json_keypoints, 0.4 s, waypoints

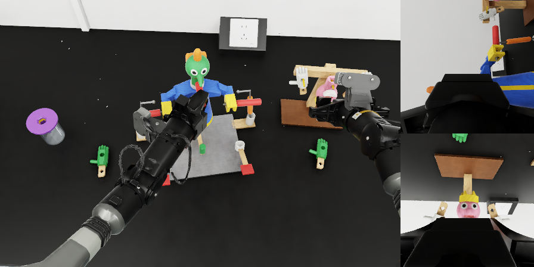R 578 -339 170, 78 -5 -63, 5 100 -2, 70. L 541 -25 242, 85 -52 -1, -1 1 -100, 13. Camera 135 -4 824, 49 -2 -87, -3 -100 1
{"right": {"points": [485.0, -332.5, 244.8, 576.0, -383.6, 170.5, 580.5, -293.9, 168.6]}, "left": {"points": [439.3, 38.0, 243.2, 541.3, -24.9, 225.2, 541.6, -25.1, 258.5]}}

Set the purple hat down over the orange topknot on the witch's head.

{"right": {"points": [484.6, -332.4, 244.6, 575.9, -383.6, 170.5, 580.3, -293.4, 168.7]}, "left": {"points": [439.3, 38.0, 243.1, 541.3, -24.8, 216.8, 541.7, -25.1, 266.9]}}
